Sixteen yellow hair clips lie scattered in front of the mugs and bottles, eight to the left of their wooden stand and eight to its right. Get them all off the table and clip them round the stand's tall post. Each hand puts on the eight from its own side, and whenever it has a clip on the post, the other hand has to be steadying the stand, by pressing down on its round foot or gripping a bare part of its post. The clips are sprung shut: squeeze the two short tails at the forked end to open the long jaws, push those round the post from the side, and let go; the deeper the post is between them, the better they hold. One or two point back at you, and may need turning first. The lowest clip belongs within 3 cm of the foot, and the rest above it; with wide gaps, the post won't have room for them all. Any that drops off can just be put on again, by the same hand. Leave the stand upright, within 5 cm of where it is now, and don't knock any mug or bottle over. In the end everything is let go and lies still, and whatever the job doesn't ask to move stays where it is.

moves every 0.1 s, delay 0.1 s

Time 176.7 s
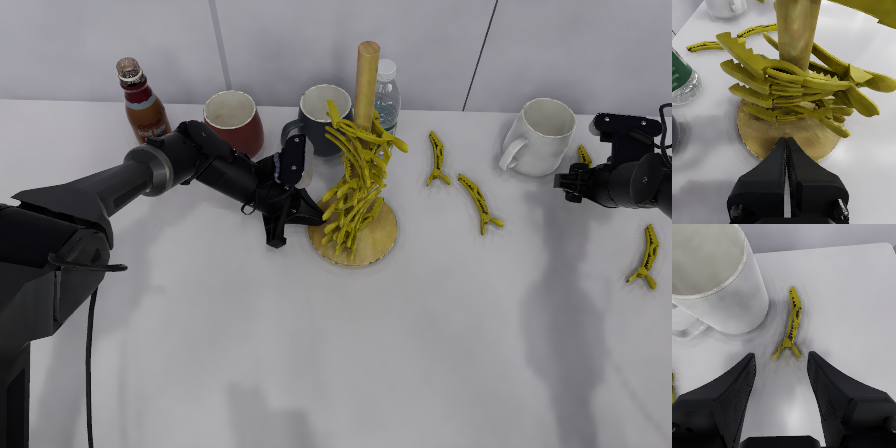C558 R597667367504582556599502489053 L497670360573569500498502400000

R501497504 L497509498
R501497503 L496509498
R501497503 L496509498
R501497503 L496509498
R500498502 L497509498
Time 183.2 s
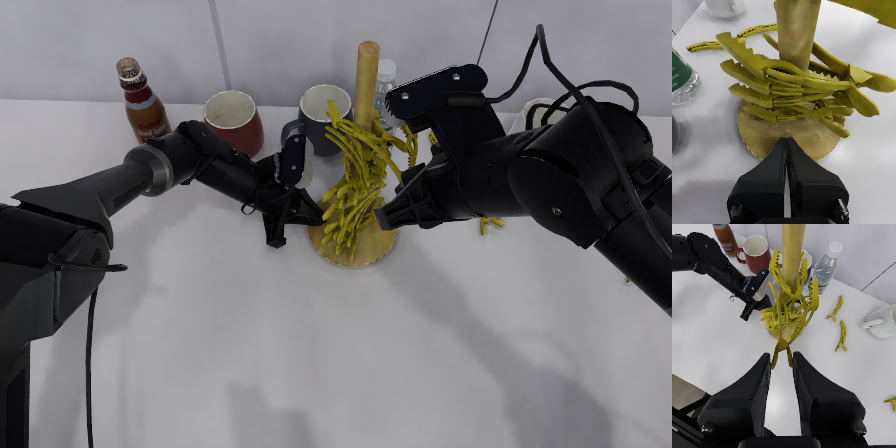C558 R522611326471583547587503549023 L497670360573569500498502400000

R487502526 L497509498
R486502529 L497509498
R486502528 L497509498
R488503523 L496509498
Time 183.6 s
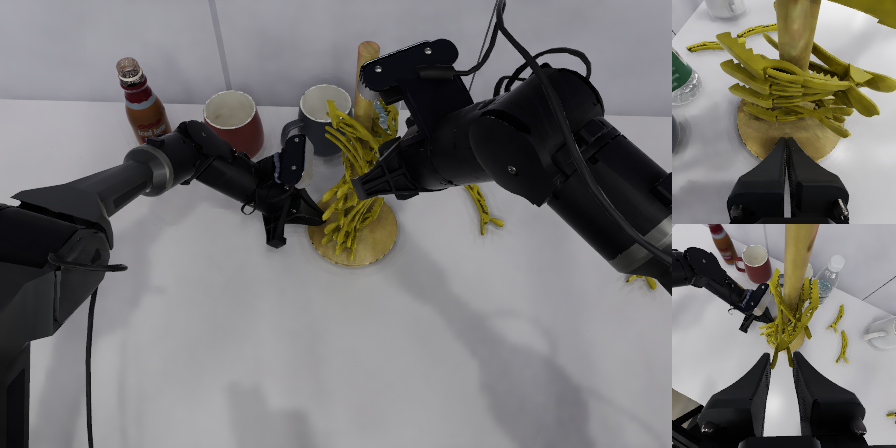C558 R518612334471583548587502549023 L497670360573569500498502400000

R491503518 L496509499
R495503512 L496509499
R498502508 L497509498
R499501503 L497509498
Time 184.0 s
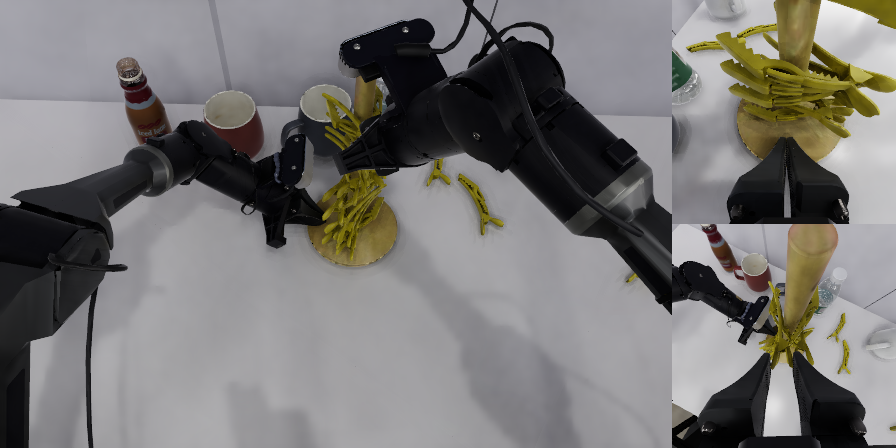C558 R514613341471583548587502549023 L497670360573569500498502400000

L497509498
L496509498
L496509498
L497509498
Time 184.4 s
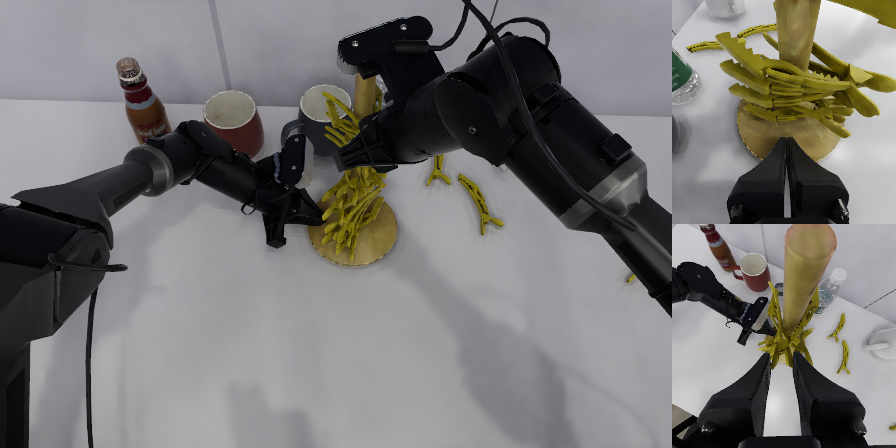C558 R514613342472583548588502548023 L497670360573569500498502400000

L497509498
R500501500500500500520 L497509498
R500501500500500500520 L496509498
R504500492500500500516 L496509498
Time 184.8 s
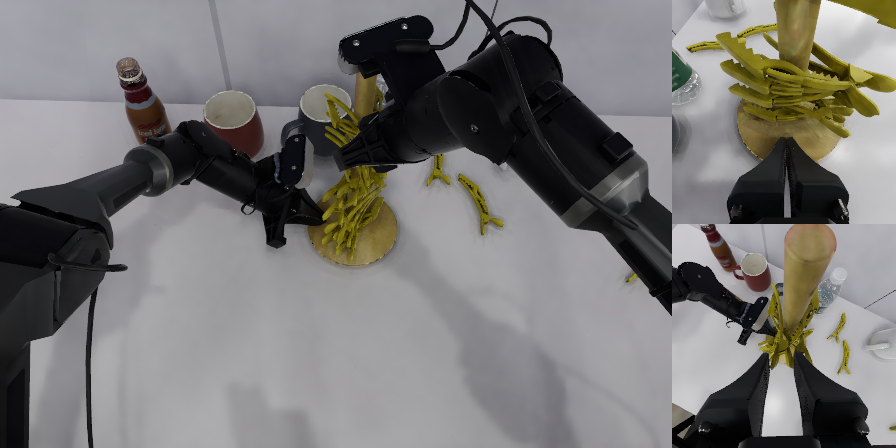C558 R514613342471583547587502549032 L497670360573569500498502400000

R508499485 L496509498
R519500471 L497509498
R528500462 L497509498
R536514473502501501505 L497509498
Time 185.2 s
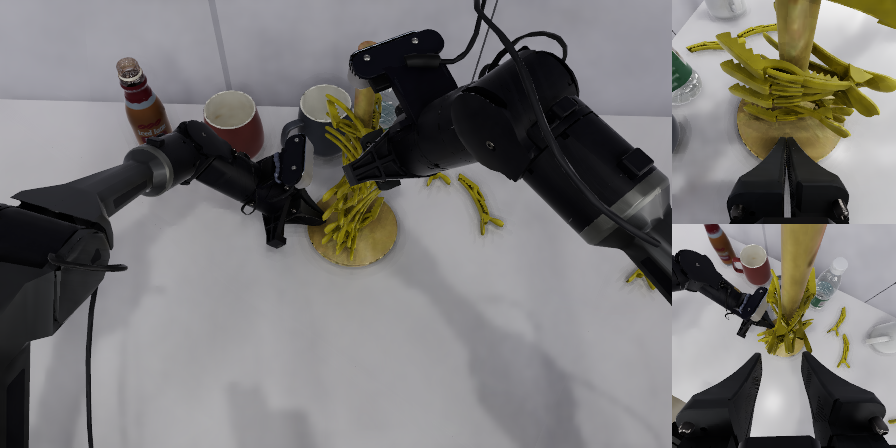C558 R518614336472584546587502549041 L497670360573569500498502400000

R540528489503502501505 L497509498
R544544509503502501506 L496509498
R546552521503502501500 L496509498
R545555527504501501505 L496509498
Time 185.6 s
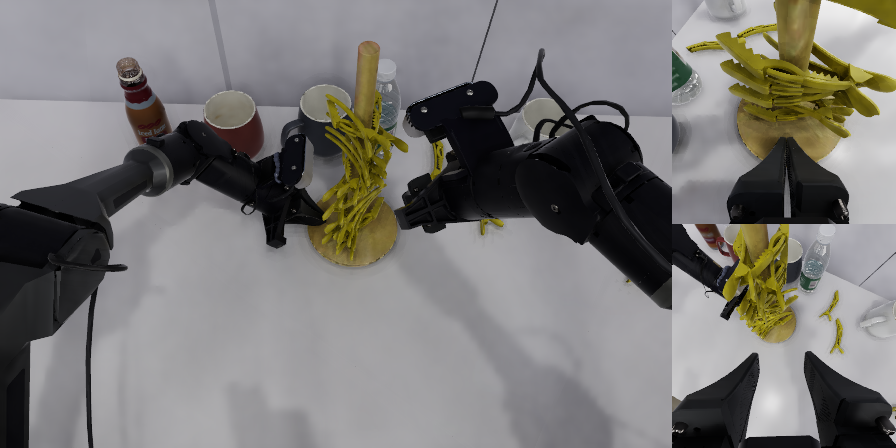C558 R531624333472583548588502547047 L497670360573569500498502400000

R543555530504501502500 L497509498
R542556531504501502505 L497509498
R542559532503501501500 L497509498
R541558530503501500500 L496509498
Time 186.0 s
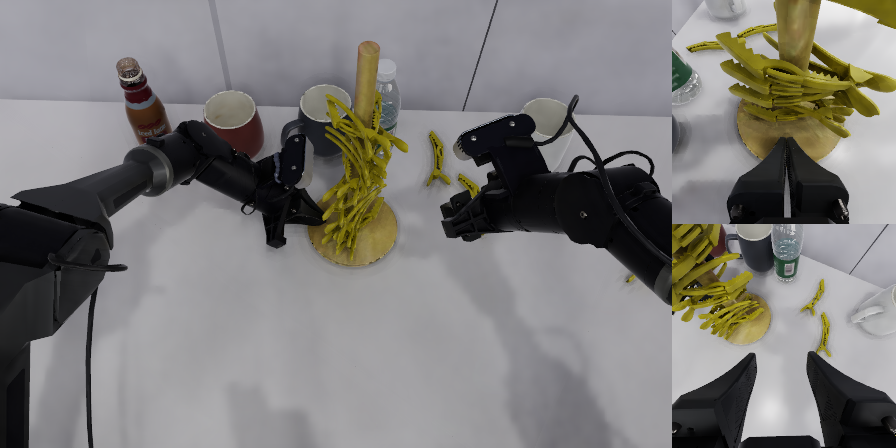C558 R545643342471581551589503546053 L497670360573569500498502400000

R541556529503501500500 L496509498
R535548524 L497509498
R530541519 L497509498
R521529512 L497509498
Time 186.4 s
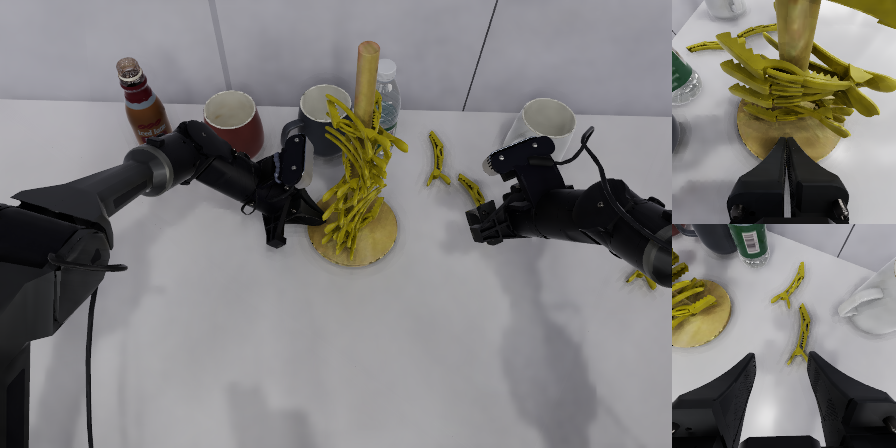C558 R558660352471579553589502546054 L497670360573569500498502400000

R514520506 L496509498
R507511501 L496509498
R503506499 L496509498
R502503498 L497509498
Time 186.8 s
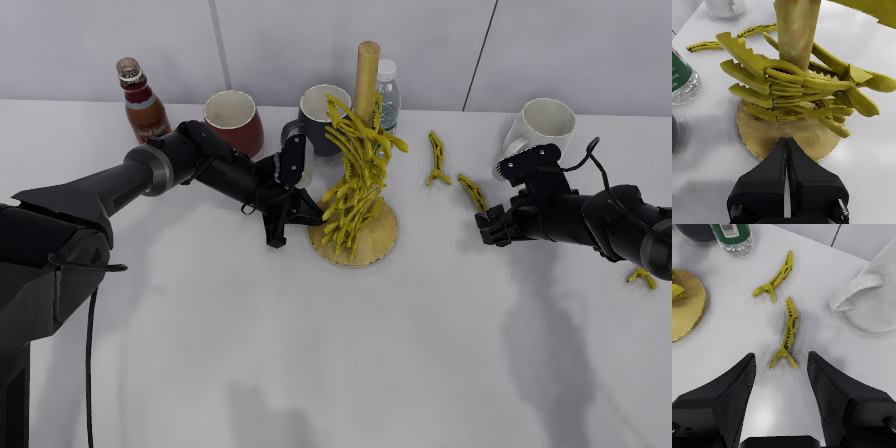C558 R562666355471579554589502546054 L497670360573569500498502400000

R502503497 L497509498
R502502497 L497509498
R501503497 L496509498
R501503497 L496509498
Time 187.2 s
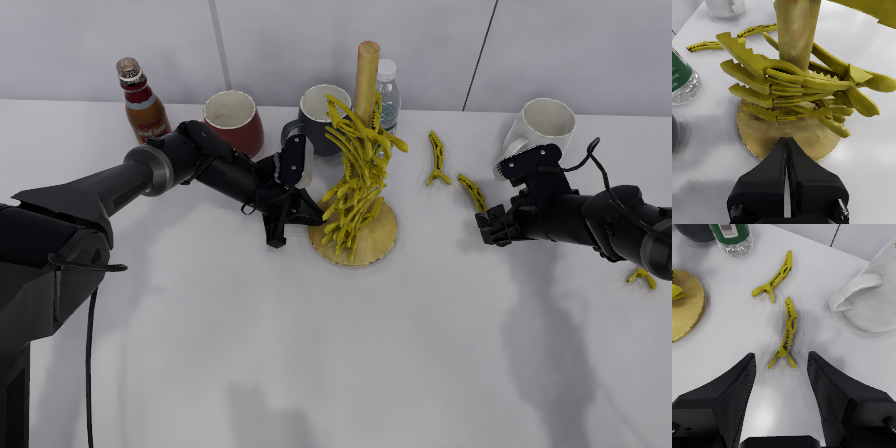C558 R562666355471579554589502546054 L497670360573569500498502400000

R501502497 L497509498
R500502498 L497509498
L497509498
L496509498
L496509498
L497509498
R499512501500501500500 L497509498
R499524502 L497509498
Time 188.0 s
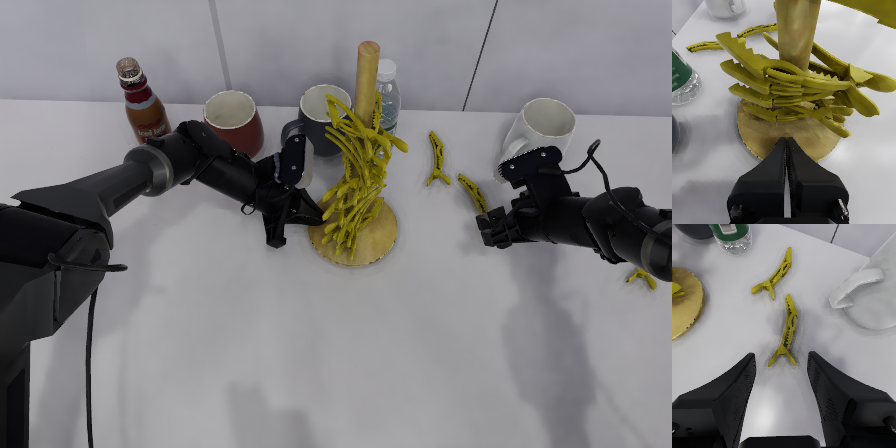C558 R563667354471579554589502545054 L497670360573569500498502400000

R499526502 L496509498
R498522502 L496509498
R498511502 L497509498
R498504501 L497509498
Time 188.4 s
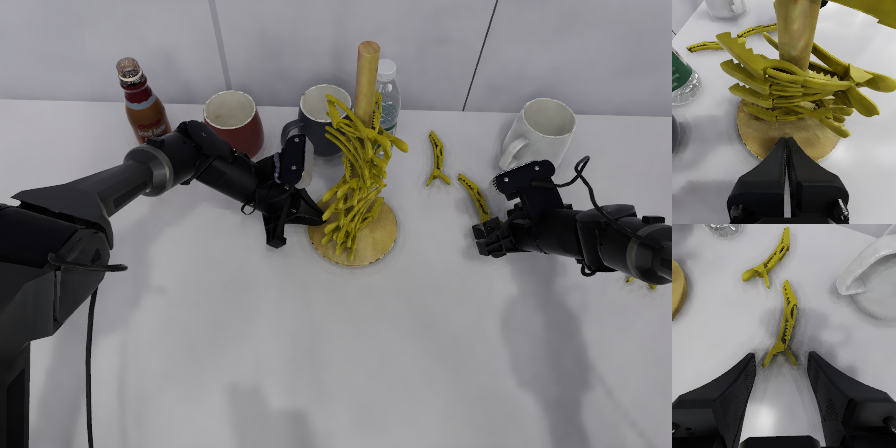C558 R563674355472579554590502544054 L497670360573569500498502400000

R498501500 L497509498
R497500500 L496509498
R497500500 L496509498
R497500500 L497509498
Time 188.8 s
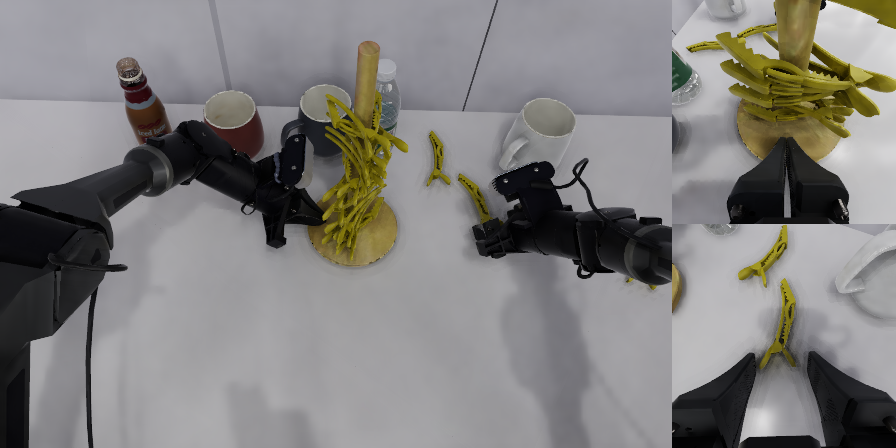C558 R564675355472579554590502543054 L497670360573569500498502400000

R498500500 L497509498
L497509498
R499500500500500500460 L496509498
R498500500500500500460 L496509498
R500492496501500500460 L496509498
R503485492501500500477 L497509498
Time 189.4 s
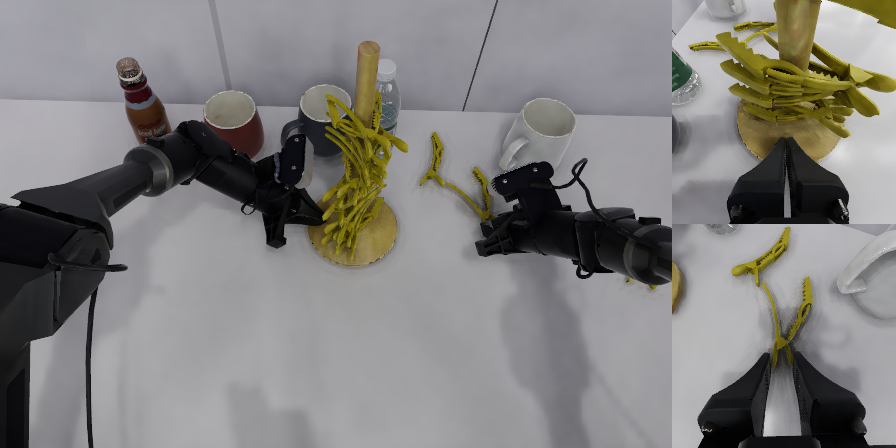C558 R563675355472579554590502544023 L497670360573569500498502400000

R504465481501500500477 L497509498
R502448472502499501477 L497510498
R496436463 L497509498
R492434457499499500490 L497509498
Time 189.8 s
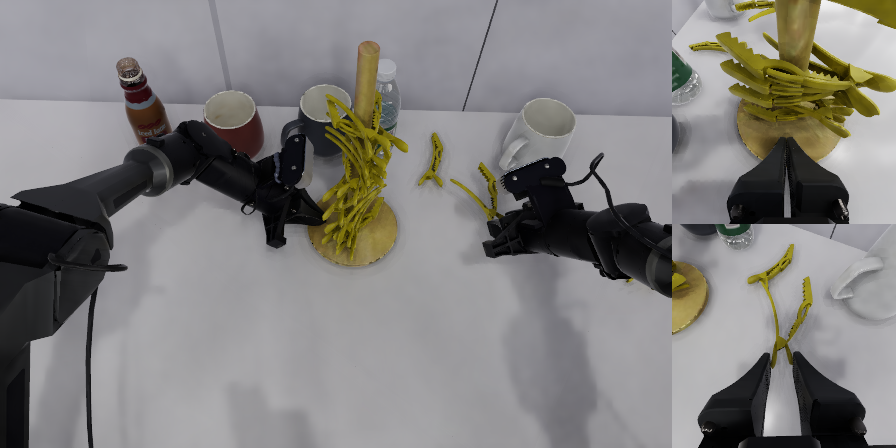C558 R563664349471578555590501544023 L497670360573569500498502400000

R488434454 L496509498
R486435453 L496509498
R486434454499499499490 L497509498
R486431457 L497509498
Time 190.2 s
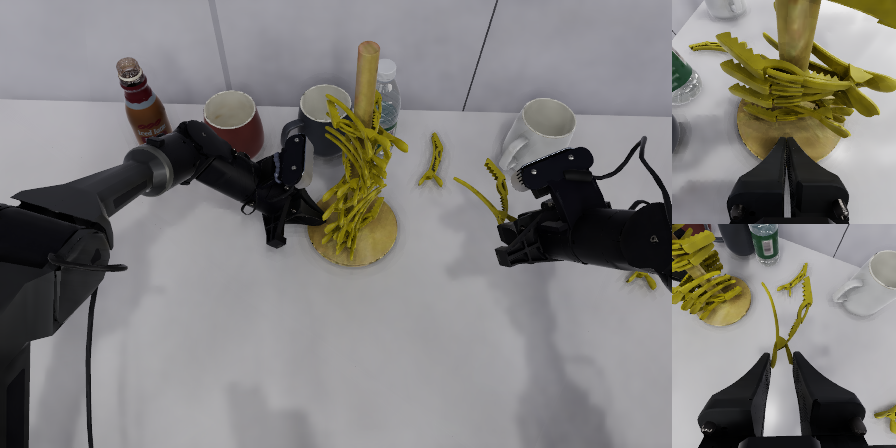C558 R558643334470580553589503546023 L497670360573569500498502400000

R493429458 L497509498
R500427459 L496509498
R501429463 L496509498
R498431466 L496509498
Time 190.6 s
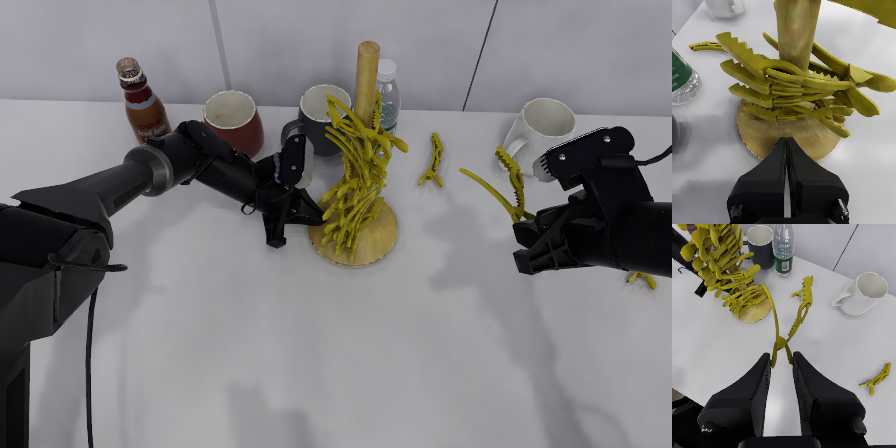C558 R554624323470580552588503547023 L497670360573569500498502400000

R479448479501500500490 L497509498
R463463490500499501490 L497509498
R445482505 L497509498
R436495516 L497509498
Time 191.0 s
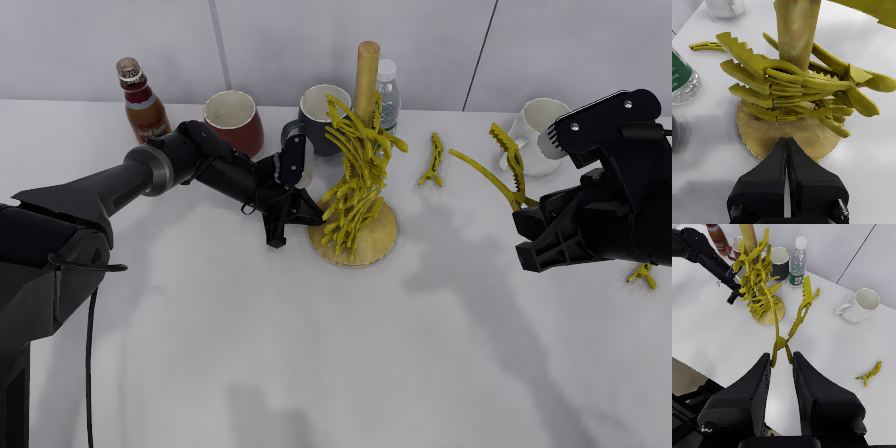C558 R545604315468580551587503549023 L497670360573569500498502400000

R441503523501501500490 L496509498
R449505528503501501490 L496509498
R466502525504501501490 L496509498
R478500521504501501490 L497509498
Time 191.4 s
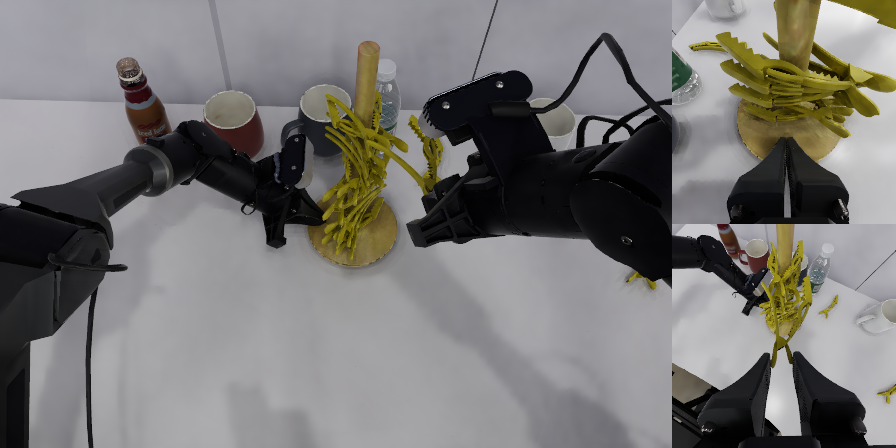C558 R527608321469581549587503549023 L497670360573569500498502400000

R489497513503501502490 L497509498
R495494508503501502490 L497509498
R498492505503500502490 L497509498
R498492505503500502490 L497509498
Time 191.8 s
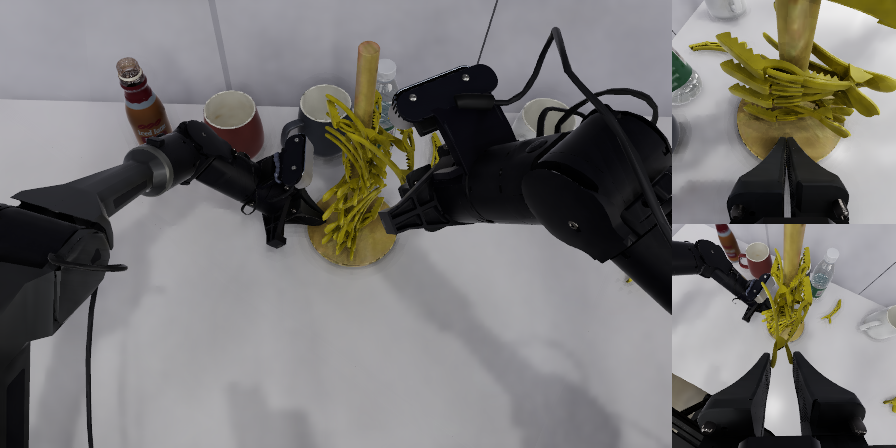C558 R523609324470581550587502549023 L497670360573569500498502400000

R499492505503500501490 L496509498
R499493504503500501490 L496509498
R499494503 L496509498
R500497503 L497509498
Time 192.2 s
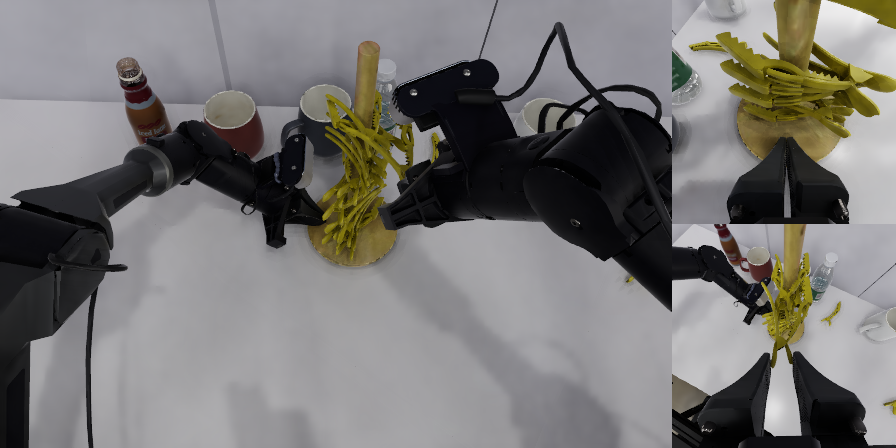C558 R523608325469580551587503549023 L497670360573569500498502400000

R500498502 L497509498
L497509498
L496509498
L496509498
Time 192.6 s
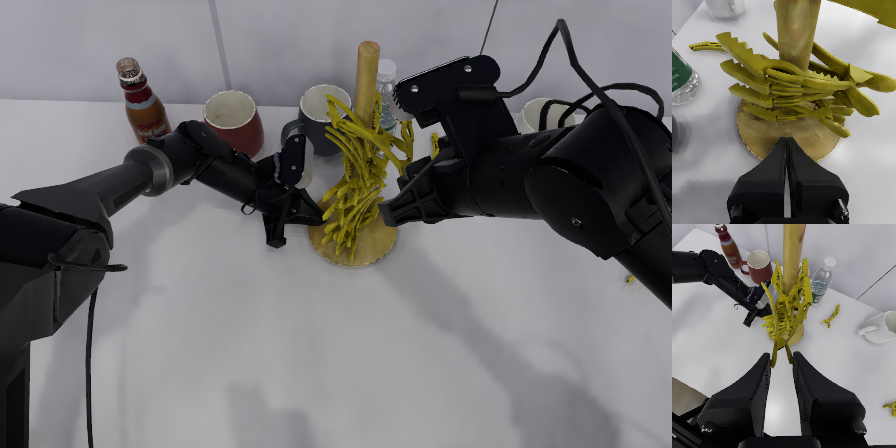C558 R523607326469579552587502549023 L497670360573569500498502400000

L497509498
R502501507 L497509498
R503501513 L497509498
R498502522 L496509498
R492503527 L496509498
R486503528 L496509498
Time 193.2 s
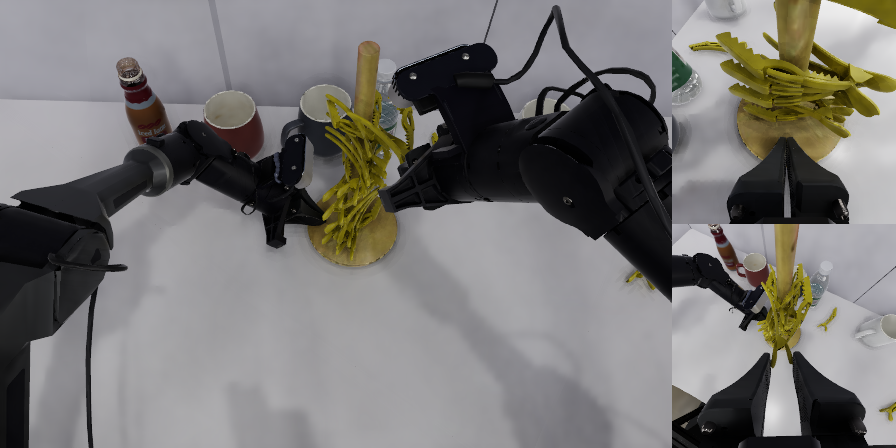C558 R523608330470579553587501549023 L497670360573569500498502400000

R483504526 L497509498
R484503521 L497509498
R487502517 L497509498
R491501512 L497509498
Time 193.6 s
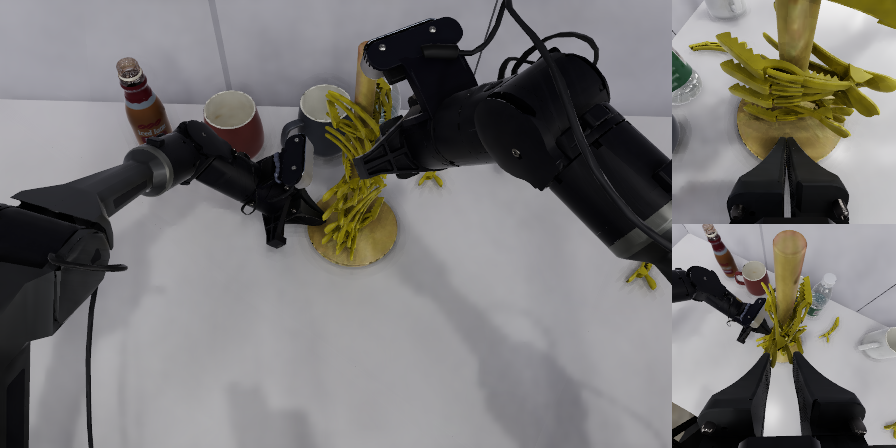C558 R517609339469579552587501549023 L497670360573569500498502400000

R495501508 L497509498
R498501503 L496509498
L496509498
L496509498
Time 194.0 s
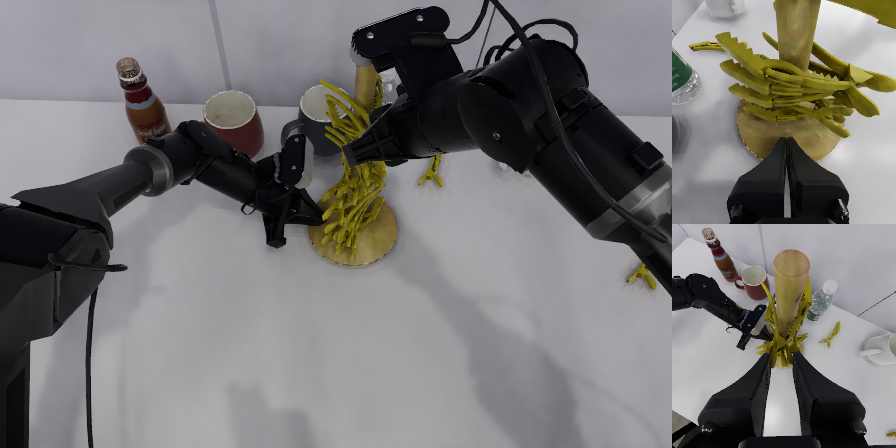C558 R516609342469579553587501549023 L497670360573569500498502400000

L497509498
L497509498
L497509498
R500501499500500501519 L496509498
R500501499500500501520 L497509498
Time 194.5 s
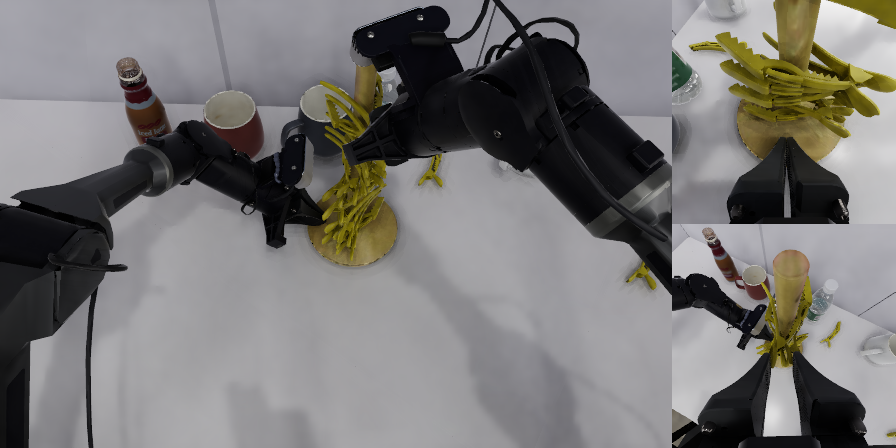C558 R516609342469579552587502549024 L497670360573569500498502400000

R504500490500501500516 L497509498
R510500482 L497509498
R522498462499505500500 L496509498
R531493446499508500500 L496509498
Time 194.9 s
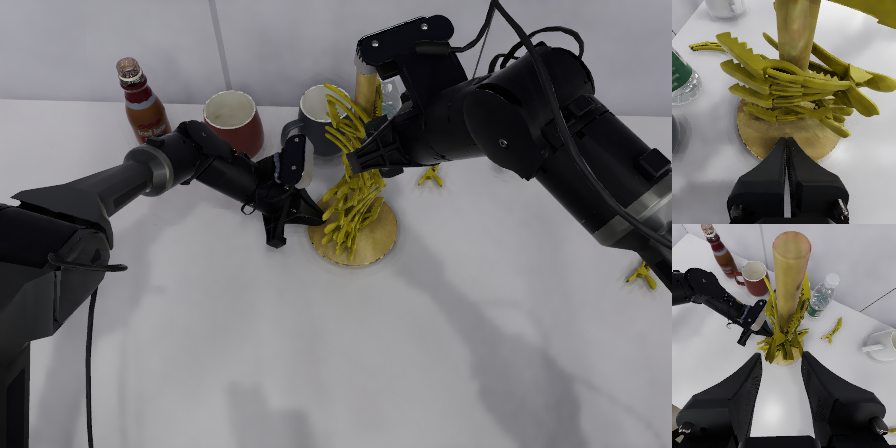C558 R517610339469580551587502548041 L497670360573569500498502400000

R538494443499510501500 L497509498
R544498448498511501500 L497509498
R549512478498514499500 L497509498
R552523505498516498500 L496509498
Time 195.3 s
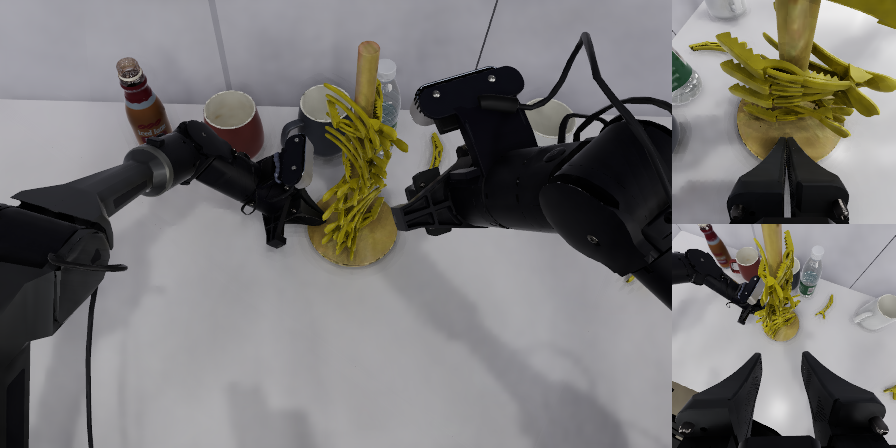C558 R528608322473580553592505539041 L497670360573569500498502400000

R550534532498518497500 L496509498
R547538548499519498500 L497509498
R533544556498518499500 L497509498
R521552560497518500500 L497509498
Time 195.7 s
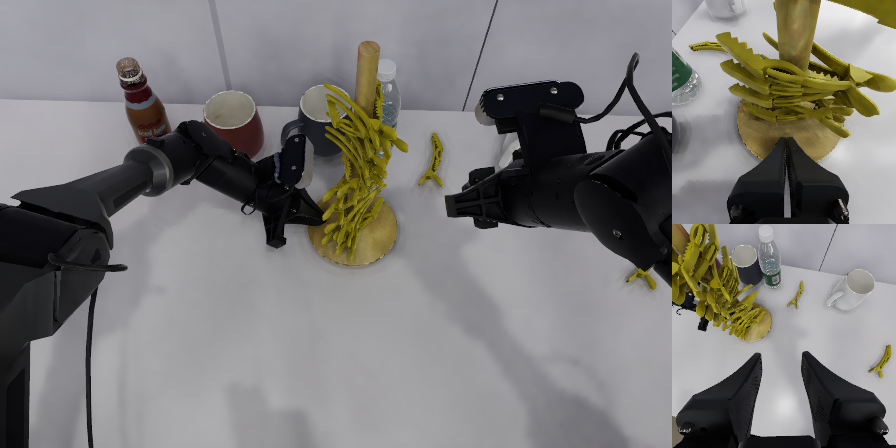C558 R542616328484582555597504522041 L497670360573569500498502400000

R509556561497518500500 L497509498
R504555562498519500500 L496509498
R499551563499519500500 L496509498
R496549564499519500500 L496509498
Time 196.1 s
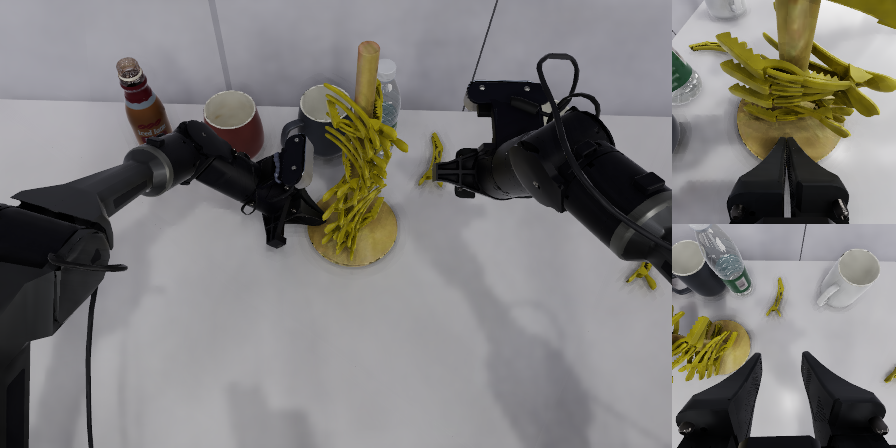C558 R547636347496585552600504502041 L497670360573569500498502400000

R492549563499518500500 L497509498
R490549561499518500500 L497509498
R491544553499515500500 L497509498
R493539545499513499500 L497509498
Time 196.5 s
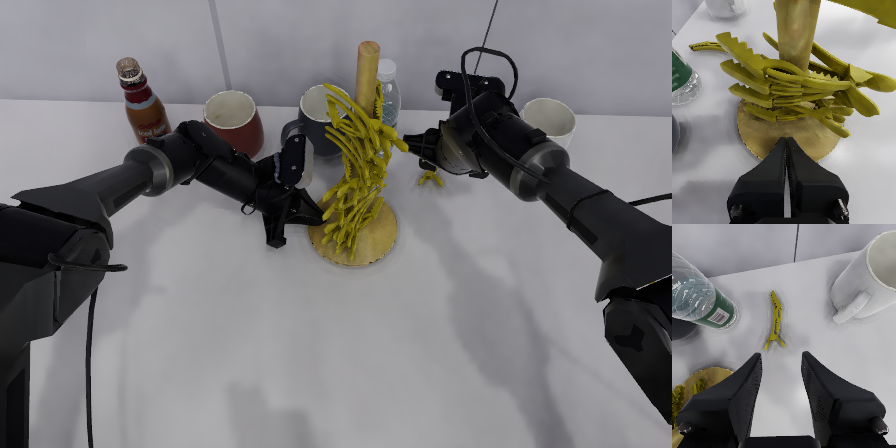C558 R543654369505587550598504482041 L497670360573569500498502400000

R496527531500509498500 L497509498
R499517521500507498500 L497509498
R502506510500504498500 L496509498
R503499504 L496509498
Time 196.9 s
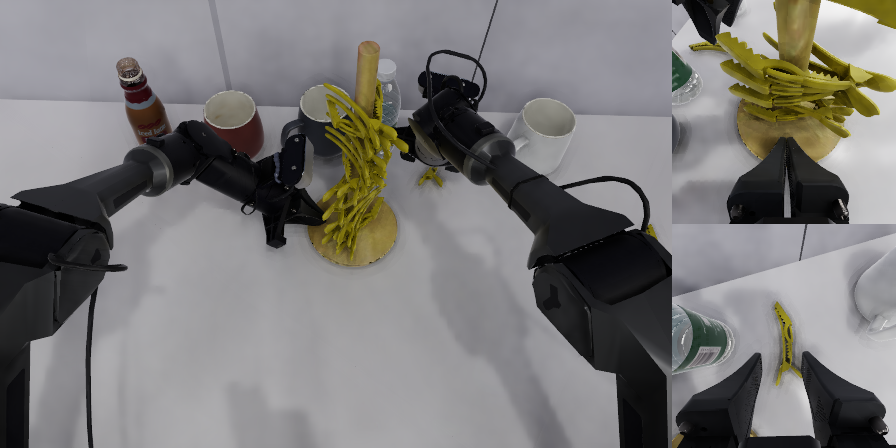C558 R540666381511587548596504471041 L497670360573569500498502400000

R503497501 L496509498
R503497500 L497509498
R503497500 L497509498
R503498500 L497509498
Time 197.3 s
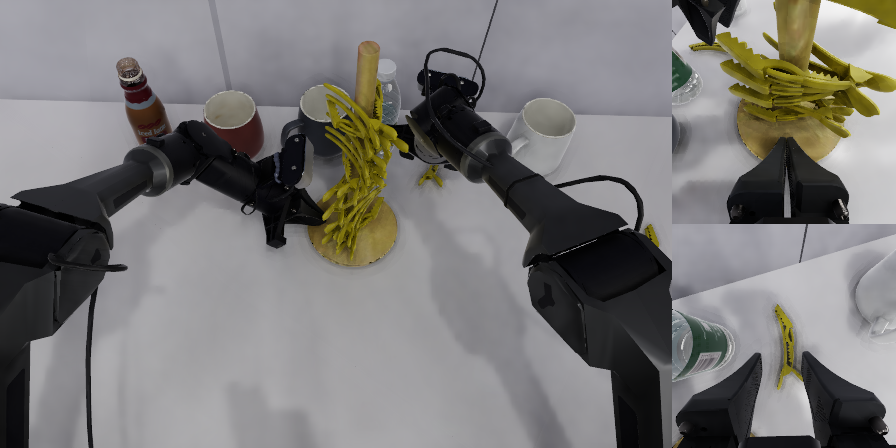C558 R540666382512587548595504470041 L497670360573569500498502400000

R502499500 L497509498
L497509498
L496509498
L496509498
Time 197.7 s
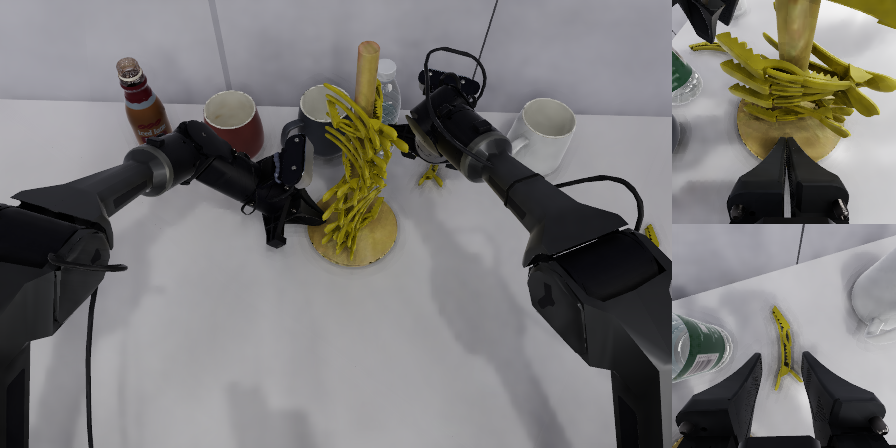C558 R541666382513587548595503470041 L497670360573569500498502400000

L496509498
L497509498
L497509498
R500511502500500500493 L497509498
R501522505500500500493 L497509498
R501525506500500500493 L497509498
R501525505 L496509498
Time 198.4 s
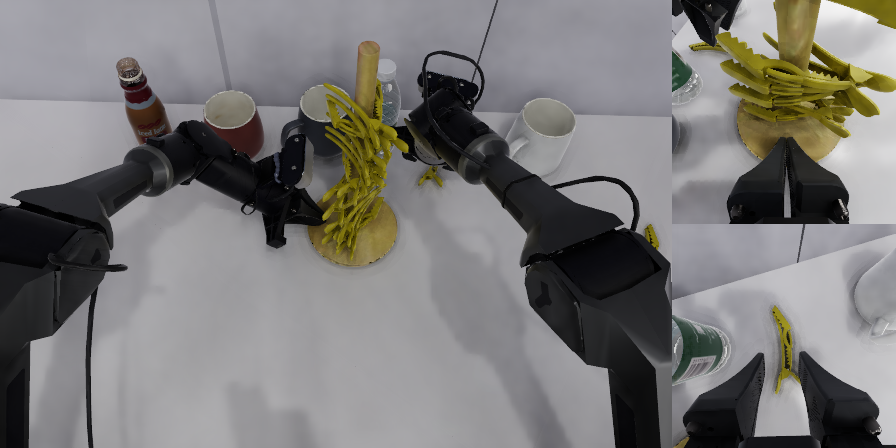C558 R541669383513587548595503469034 L497670360573569500498502400000

R502516503 L496509498
R502508502 L496509498
R502504501 L497509498
R502503501 L497509498
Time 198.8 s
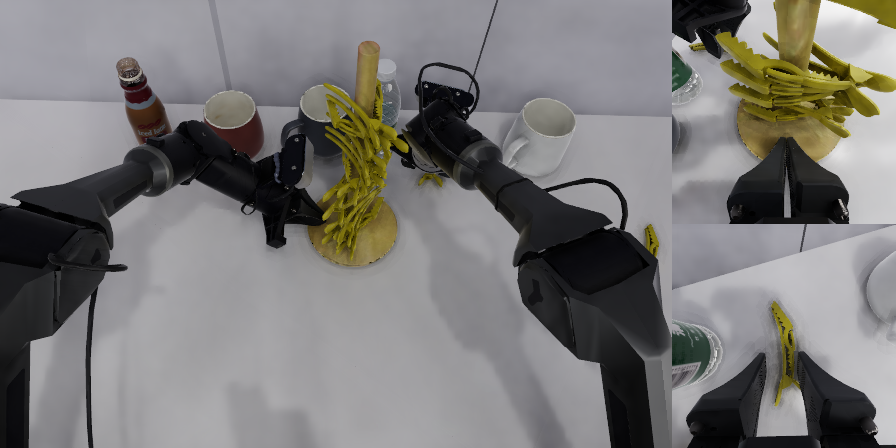C558 R541673383513587547595502469032 L497670360573569500498502400000

R501503500 L497509498
R501502500 L497509498
L497509498
L497509498
